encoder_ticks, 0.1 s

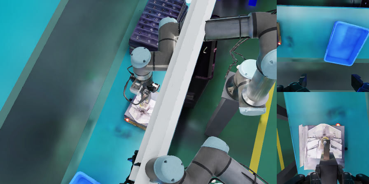R joints 106 -85 99 -99 -91 115, 438 -42 238, -7 -4 -100, 99 -15 -7, 36. L joints 73 -125 113 -103 -81 -16, 378 369 420, 46 2 -89, -2 100 1, 88. Camera 261 574 1660, 13 -38 -92, -95 -33 0
3258,1081,3172,924,1012,3357,36,2875,621,3331,871,1127,1862,88

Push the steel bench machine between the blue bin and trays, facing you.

3259,1083,3167,920,1010,3348,1,2875,621,3331,871,1127,1862,88
